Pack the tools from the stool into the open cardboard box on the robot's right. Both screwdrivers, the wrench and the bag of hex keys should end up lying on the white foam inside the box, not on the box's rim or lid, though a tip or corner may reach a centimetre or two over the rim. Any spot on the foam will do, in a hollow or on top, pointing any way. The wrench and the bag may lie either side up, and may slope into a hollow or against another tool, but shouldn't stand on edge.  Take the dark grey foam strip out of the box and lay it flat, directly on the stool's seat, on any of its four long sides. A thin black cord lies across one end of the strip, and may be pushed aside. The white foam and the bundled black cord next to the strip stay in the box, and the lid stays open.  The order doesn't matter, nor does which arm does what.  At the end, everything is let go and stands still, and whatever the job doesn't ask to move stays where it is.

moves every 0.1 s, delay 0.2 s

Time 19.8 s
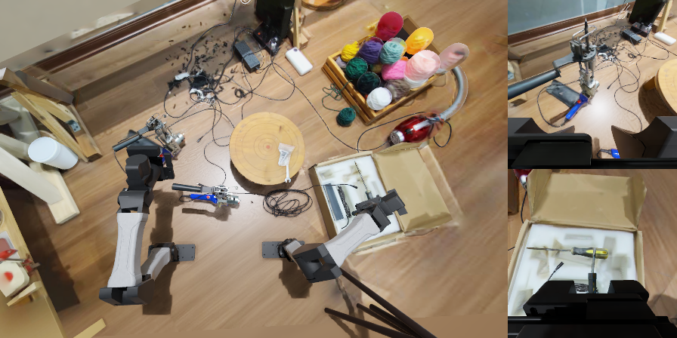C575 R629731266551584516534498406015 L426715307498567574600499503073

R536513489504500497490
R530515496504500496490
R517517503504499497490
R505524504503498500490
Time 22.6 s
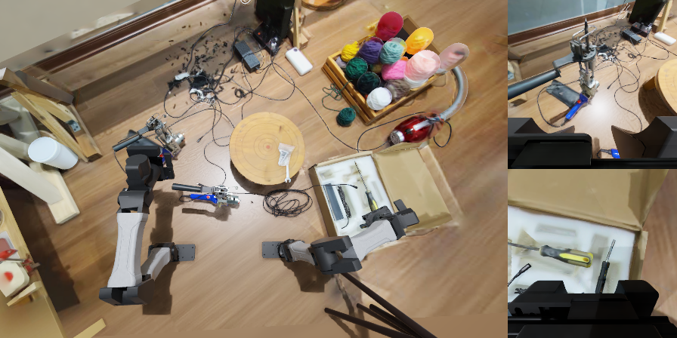C575 R639744256536592517549497413030 L426715307498567574600499503073

R481480522494453497500
R480482523494453497520
R479484523494453497520
R478486524494454497509
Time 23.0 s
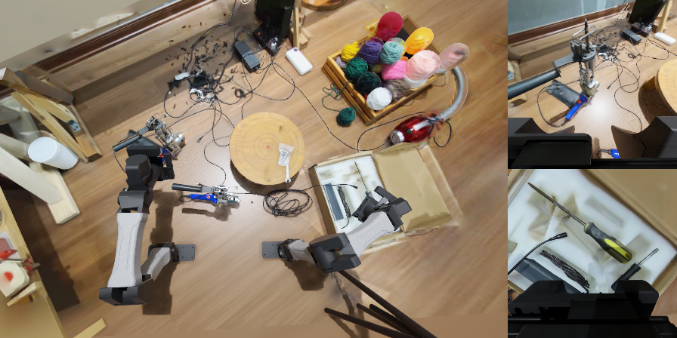C575 R629743260520596521579497438030 L426715307498567574600499503073

R478487524495454498500
R477489524495455499500
R477492524495455499500
R488500519497464498500
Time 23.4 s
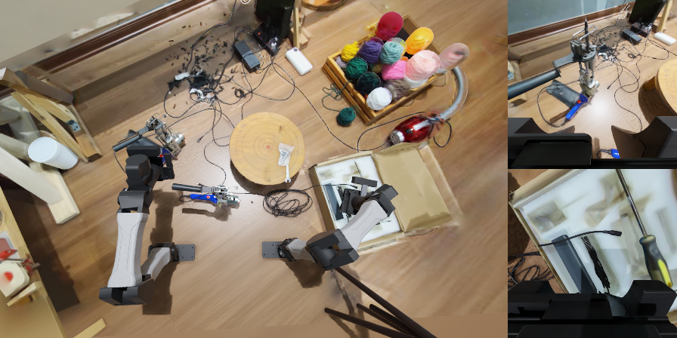C575 R616743267501599517599501486050 L426715307498567574600499503073

R498507514499474497500
R504507506500485497500
R504505503500491498500
R503502502500494498500
